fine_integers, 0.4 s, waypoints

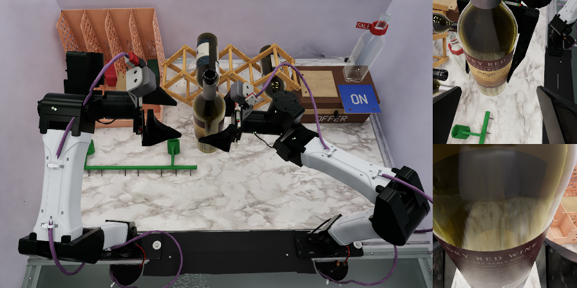R 236 66 311, 5 100 6, 100 -5 3, 74. L 206 131 396, 16 -95 -26, -98 -17 3, 86. Camera -170 42 941, 49 -1 -87, -1 -100 0
23613,6636,31148,-11855,-11590,-12996,7379,20615,13130,39635,15470,-12733,11632,8624

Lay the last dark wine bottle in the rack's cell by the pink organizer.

23662,6636,31100,-11887,-11569,-12994,3289,22548,8162,38683,15936,-13107,12008,8622
